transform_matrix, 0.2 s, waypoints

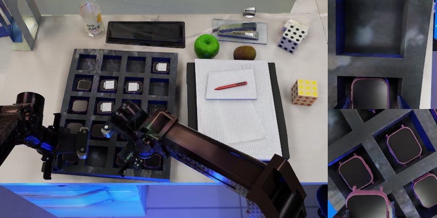R 295 72 78, 17 24 -95, 81 -59 -1, 38. L 301 261 37, 2 -30 -95, -100 5 -3, 44. Camera 1 0 914, 45 0 -90, 0 -100 -1
right matrix: 0.564 0.809 0.169 0.295 0.771 -0.588 0.244 0.072 0.297 -0.007 -0.955 0.078; gripper: 0.038
left matrix: -0.054 -0.998 0.017 0.301 -0.953 0.047 -0.299 0.261 0.298 -0.033 -0.954 0.037; gripper: 0.044

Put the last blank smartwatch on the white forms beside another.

right matrix: 0.563 0.809 0.169 0.295 0.771 -0.588 0.245 0.072 0.298 -0.008 -0.955 0.078; gripper: 0.028
left matrix: -0.051 -0.999 0.003 0.303 -0.951 0.047 -0.306 0.261 0.305 -0.019 -0.952 0.032
